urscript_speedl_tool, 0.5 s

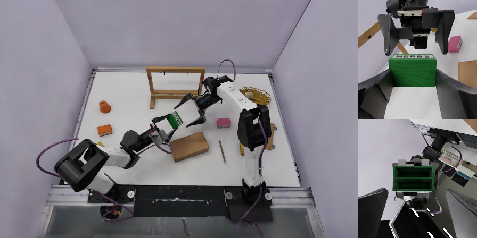R 26 774 459, -81 49 -31, 55 46 -70, 88. L -25 774 427, 84 -17 52, 53 48 -70, 64. Camera 974, 1 87 50, 100 -1 0

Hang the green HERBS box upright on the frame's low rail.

speedl(in_tool([-0.001, -0.002, 0.031, 0.00, -0.01, 0.00]), a=5) # right
rq_move(4) # right
speedl(in_tool([0.000, 0.000, 0.000, 0.00, 0.00, 0.00]), a=5) # left
rq_move(114) # left
